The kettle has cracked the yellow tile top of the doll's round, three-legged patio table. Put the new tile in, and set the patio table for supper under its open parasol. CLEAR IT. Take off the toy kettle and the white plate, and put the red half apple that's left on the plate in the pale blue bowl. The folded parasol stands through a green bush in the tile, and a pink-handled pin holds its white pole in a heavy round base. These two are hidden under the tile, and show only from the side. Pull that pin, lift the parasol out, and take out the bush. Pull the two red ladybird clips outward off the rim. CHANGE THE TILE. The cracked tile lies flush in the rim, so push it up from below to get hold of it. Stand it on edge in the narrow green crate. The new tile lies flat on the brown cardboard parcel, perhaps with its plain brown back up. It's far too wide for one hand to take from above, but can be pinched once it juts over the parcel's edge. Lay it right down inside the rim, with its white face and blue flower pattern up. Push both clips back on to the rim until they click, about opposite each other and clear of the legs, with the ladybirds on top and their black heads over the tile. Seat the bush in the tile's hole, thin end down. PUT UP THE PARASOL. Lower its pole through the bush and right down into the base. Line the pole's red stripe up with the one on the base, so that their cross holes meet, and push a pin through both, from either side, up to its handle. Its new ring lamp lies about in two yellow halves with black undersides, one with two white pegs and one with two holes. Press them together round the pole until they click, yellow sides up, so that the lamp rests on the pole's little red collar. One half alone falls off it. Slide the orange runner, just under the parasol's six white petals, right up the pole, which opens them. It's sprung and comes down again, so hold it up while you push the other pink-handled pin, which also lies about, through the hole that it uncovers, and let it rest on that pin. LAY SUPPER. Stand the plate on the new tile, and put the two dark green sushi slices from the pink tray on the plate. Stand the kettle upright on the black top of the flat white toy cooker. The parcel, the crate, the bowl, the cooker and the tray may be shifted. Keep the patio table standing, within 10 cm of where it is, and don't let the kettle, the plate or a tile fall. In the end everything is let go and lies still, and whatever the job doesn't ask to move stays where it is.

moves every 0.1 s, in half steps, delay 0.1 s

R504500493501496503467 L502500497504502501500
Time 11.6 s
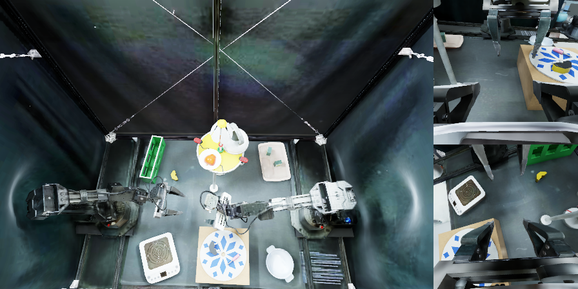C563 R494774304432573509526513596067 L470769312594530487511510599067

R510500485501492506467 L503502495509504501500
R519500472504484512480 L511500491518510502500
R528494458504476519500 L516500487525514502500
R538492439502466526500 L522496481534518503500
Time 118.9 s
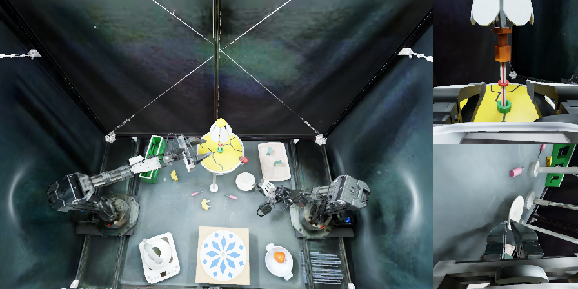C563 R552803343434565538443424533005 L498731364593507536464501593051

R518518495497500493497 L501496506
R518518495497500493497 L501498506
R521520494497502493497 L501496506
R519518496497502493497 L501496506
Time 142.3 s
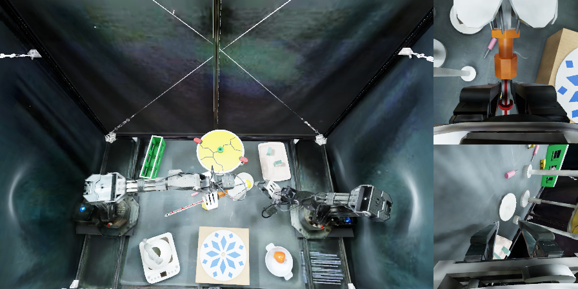C563 R556796340434565538443424532044 L505762317533594500479508597010

R513516499499502494500 L497562469502504516491
R512514501496504495500 L496562466503504514491
R509510504493506496500 L493564467503506514491
R508510503492504494500 L494560470503506514491
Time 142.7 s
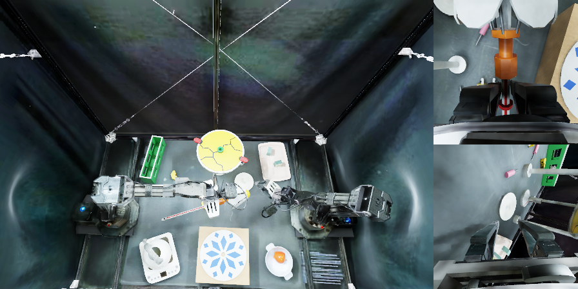C563 R556796341434565538444424533044 L503774312522597500480504598010

R502498508487510498500 L495562468503506514491
R498488513481516499500 L494566470503504514491
R499490512484514499500 L494552472503504509491
R497480515478518500500 L497548479503502507491
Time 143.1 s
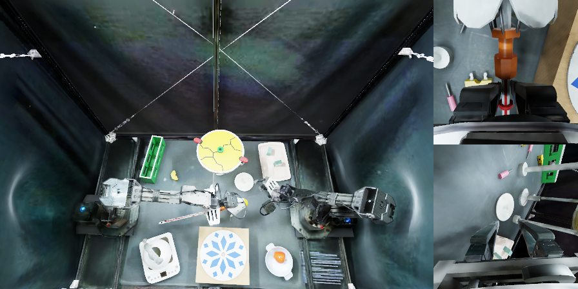C563 R554792342435567537448426542044 L501786307513599501483501599010

R493466517471526504500 L497550483503502507491
R491452521467530507500 L499546490
R491448521465530506500 L502536494
R494444520465532506500 L503526495
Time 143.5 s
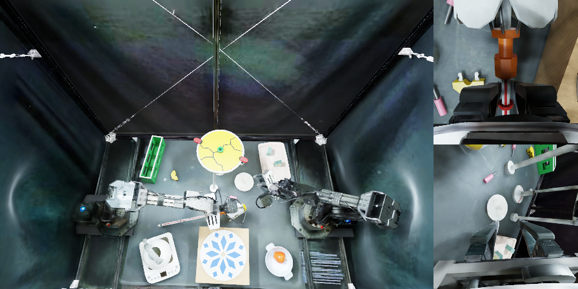C563 R551784344437569535459432560044 L500795305508600502484500599010

R497444519465532506500 L504520498
R496440517468532505500 L504510498
R498438518469534503500 L503502495
R499434516470534502500 L502498497
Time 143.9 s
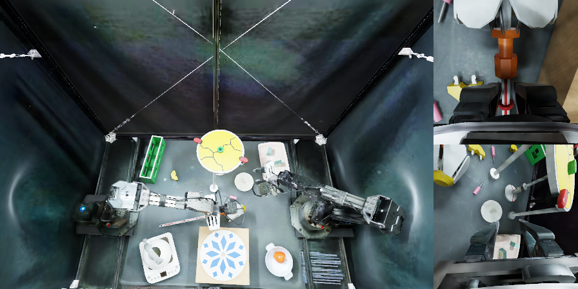C563 R549772347439572533477444580044 L500799305508600502484499599010

R499434519470534502500 L502498497
R495438518471534500500 L504496498
R493440517472534498500 L504496498
R486444517474536499500 L504496498
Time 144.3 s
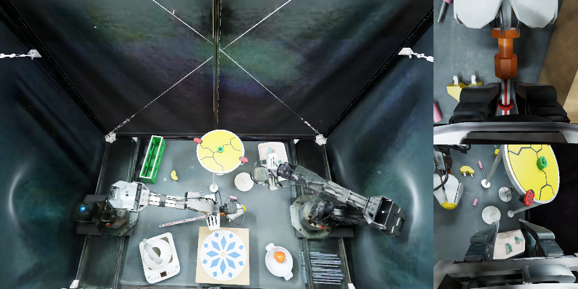C563 R548758349443575532498459591044 L500799305508600502484499599010

R481444521476536501500 L504496498
R468450522476536501500 L505496496
R458454523477536502500 L504496498
R446464527478536500500 L504496498
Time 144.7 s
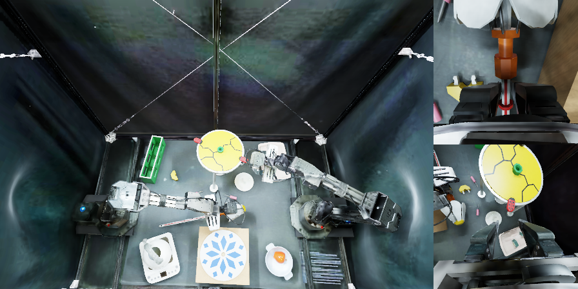C563 R544746352448578533522475594044 L500799305508600502484499599010

R437468530480536501500 L504494498
R432476534482536502500 L505492496
R430484537484536502500 L504494498
R449494526490524501500 L505492496
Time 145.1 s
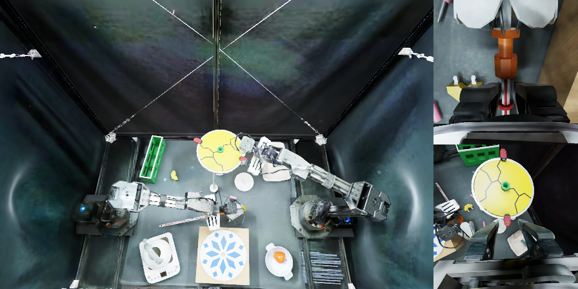C563 R533739357453581535545488588044 L500799305508600502484499599010

R452498526493522500500 L505494496
R449500526492522502500 L504496498
R449498526492522502500 L504494498
R468502519496514499500 L504494498
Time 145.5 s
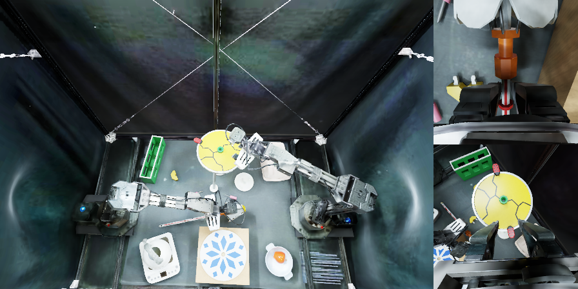C563 R524737361456582537559495581044 L500799305508600502484499599010

R472502517498512499500 L504496498
R475504517497512501500 L505494496
R475506517497512501500 L504496498
R478506514498510499500 L504494498
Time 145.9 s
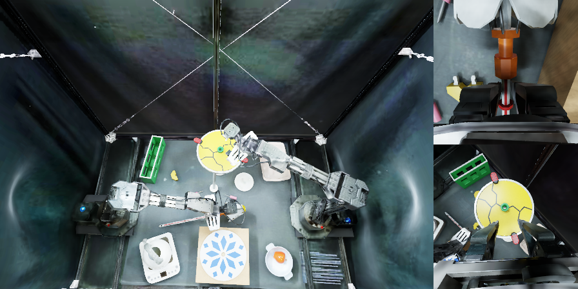C563 R519736364457582539566499575044 L500799305508600502484499599010

R482506512498508499500 L504494498
R485504512498506499500 L504494498
R486508510499506497500 L503496499
R486506510499506497500 L504496498
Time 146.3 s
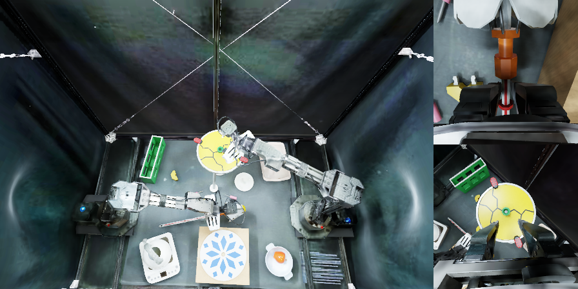C563 R516736365458582539570501572044 L500799305508600502484499599010

R486506510501506498500 L504496498
R493508510 L504496498
R497508508 L504496498
R498506506 L506492499
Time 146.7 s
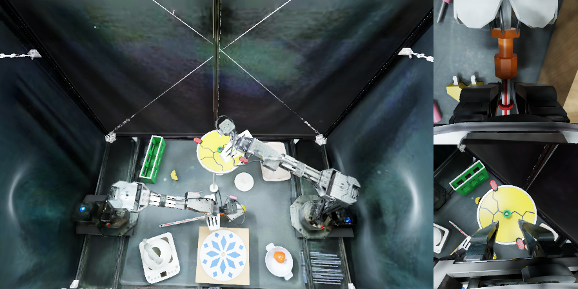C563 R514736366459582540572502569044 L500799305508600502484499599010

R498508506 L504494498
R499506504 L504496498
R499508504 L504496498
R498508506 L504494498
R498508506 L504496498
R499506504 L504494498
R499508504 L503496499
R499508504 L504496498
R499506504 L504496498
R499508504 L504494498
R500506507 L504494498
R499506504 L504496498
R501506506 L503496499
R499508504 L503496499
R499508504 L503496499
R499506504 L504494498
R500506507 L503496499
R499504504 L504494498
R499506504 L504494498
R499504504 L504496498
R499504504 L503496499
R501506503 L503496499
R501506503 L507496500
R501504503 L507500500499500497491
R502506504 L509506501
R501508503 L505512503498500499491
R501506503 L502514504
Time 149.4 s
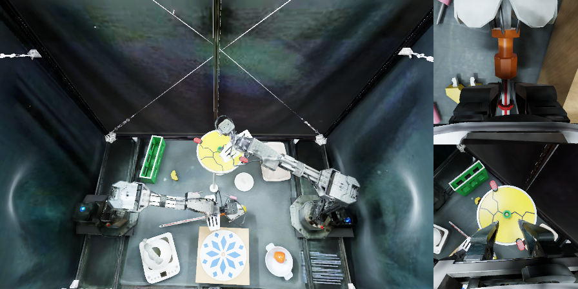C563 R514736366459582541572502569044 L500800304509600502484499599010

R501504503 L502514504
R501508503 L499518502
R501506503 L499520502
R501506503 L501520503
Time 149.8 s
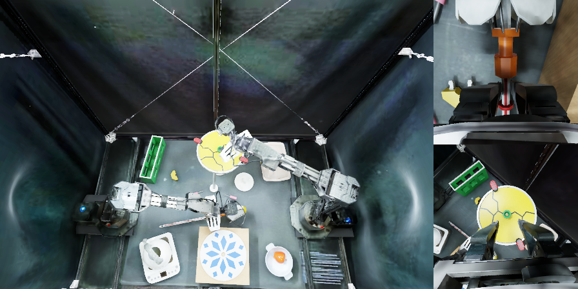C563 R514736366459582541572502569044 L501802304509600502484500599010

R501508503 L499520504
R501504503 L501518503
R501508503 L499516504
R501506503 L500500500
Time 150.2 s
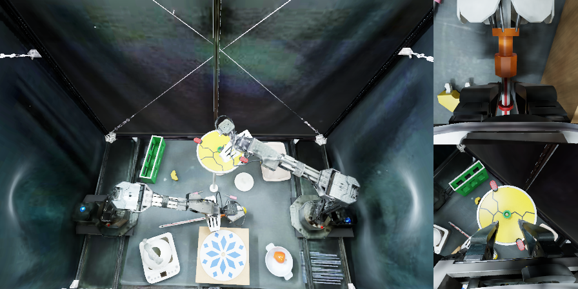C563 R514736366459582541572502569044 L501804304510599501484500599010

R501506503
R501506503 L500498500
R501506503
R499508502
hold
